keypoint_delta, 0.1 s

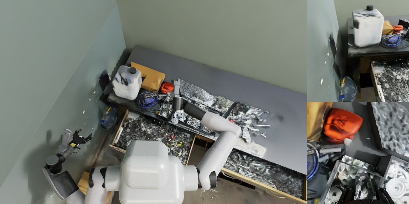R 148 1211 533, 4 91 41, 100 0 -10, 31. L -437 1134 286, 31 56 77, 92 3 -39, 70. Camera 1293, 0 91 40, 100 0 0

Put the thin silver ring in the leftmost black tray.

R492470485492498502501498507
